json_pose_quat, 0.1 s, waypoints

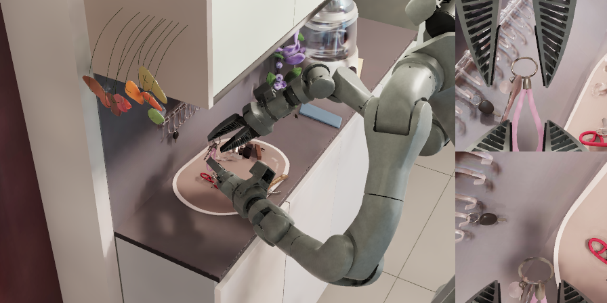R 544 -1 162, 67 43 -60, -42 -45 -79, 49. L 523 54 127, 84 -53 -14, -42 -46 -78, 28. Camera -296 1349 1327, 41 -68 -60, -86 -51 0
{"right": {"position": [0.544, -0.001, 0.162], "rotation": [0.372, -0.816, 0.367, -0.246], "gripper": 0.049}, "left": {"position": [0.523, 0.054, 0.127], "rotation": [0.115, -0.560, 0.509, -0.644], "gripper": 0.028}}

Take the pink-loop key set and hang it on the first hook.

{"right": {"position": [0.550, 0.003, 0.158], "rotation": [0.367, -0.819, 0.362, -0.249]}, "left": {"rotation": [0.114, -0.559, 0.509, -0.644], "gripper": 0.023}}
